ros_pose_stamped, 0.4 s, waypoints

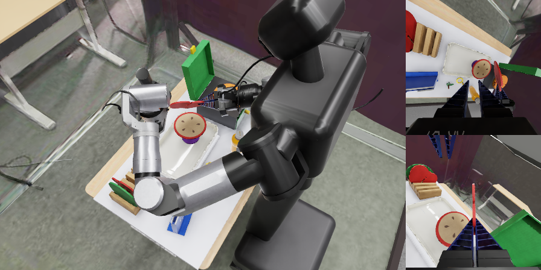R 366 -71 229, 84 47 -28, 54 -69 48, 6. L 402 116 291, 20 -32 -93, 38 -85 37, 25. Camera -57 585 1182, 29 -47 -84, -85 -53 0
right_pose: {position: {x: 0.3656, y: -0.0706, z: 0.2289}, orientation: {x: 0.694, y: 0.396, z: 0.602, w: 0.004}}
right_gripper: {position: 0.0059}
left_pose: {position: {x: 0.4020, y: 0.1164, z: 0.2905}, orientation: {x: 0.959, y: 0.210, z: 0.066, w: 0.181}}
left_gripper: {position: 0.0253}

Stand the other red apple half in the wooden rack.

right_pose: {position: {x: 0.3666, y: -0.0665, z: 0.2348}, orientation: {x: 0.688, y: 0.396, z: 0.608, w: 0.001}}
right_gripper: {position: 0.0000}
left_pose: {position: {x: 0.4002, y: 0.0562, z: 0.3063}, orientation: {x: 0.938, y: 0.258, z: 0.039, w: 0.226}}
left_gripper: {position: 0.0259}
